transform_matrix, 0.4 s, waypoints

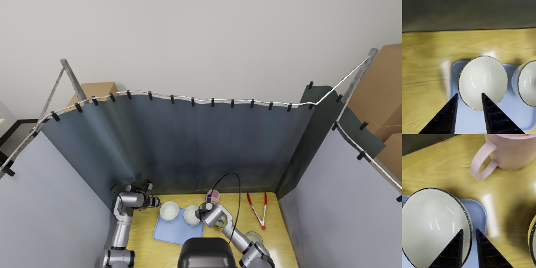R 460 -5 63, 41 23 -88, -11 -95 -30, 20. L 504 269 151, 36 -30 -89, -10 -95 28, 35. Camera -41 -26 1333, 70 1 -72, -1 -100 -3
right matrix: 0.906 -0.112 0.408 0.460 -0.220 -0.948 0.229 -0.005 0.361 -0.297 -0.884 0.063; gripper: 0.020
left matrix: 0.929 -0.099 0.356 0.504 0.013 -0.954 -0.300 0.269 0.369 0.283 -0.885 0.151; gripper: 0.035

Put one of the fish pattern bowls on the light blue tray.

right matrix: 0.904 -0.110 0.413 0.461 -0.213 -0.953 0.213 -0.006 0.371 -0.281 -0.885 0.063; gripper: 0.022
left matrix: 0.930 -0.100 0.354 0.504 0.012 -0.953 -0.303 0.270 0.368 0.286 -0.885 0.151; gripper: 0.036
